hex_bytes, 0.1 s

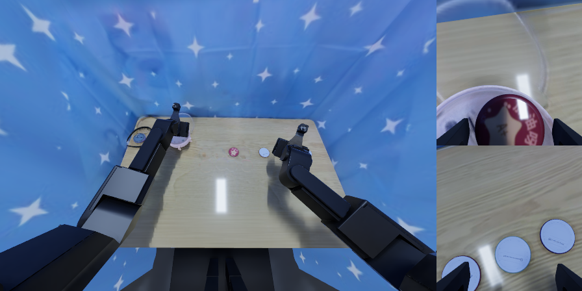R 290 506 285, 29 71 65, 91 0 -41, 62. L -178 555 415, 9 82 57, 99 0 -16, 61. Base. Camera 613, 1 87 50, 100 -1 0

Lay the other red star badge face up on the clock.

8008008008008008005F67F77FC7E980B7DB7ED61C800800800
